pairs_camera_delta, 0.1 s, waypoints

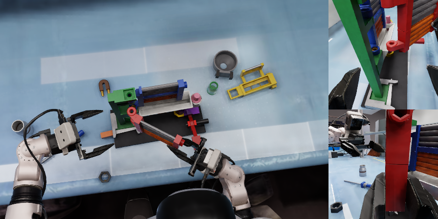R 23 84 800, -86 -49 -14, 46 -86 24, 19. L -151 49 798, 88 -26 39, 36 91 -20, 82. Camera 952, 0 -28 -96

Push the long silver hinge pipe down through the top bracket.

R: position x=+0 y=-7 z=+3 rotation rx=-0.3 ry=+0.3 rz=+0.0 grip=-19 | L: position x=+0 y=+0 z=+1 rotation rx=-0.2 ry=-0.3 rz=+0.0 grip=+1
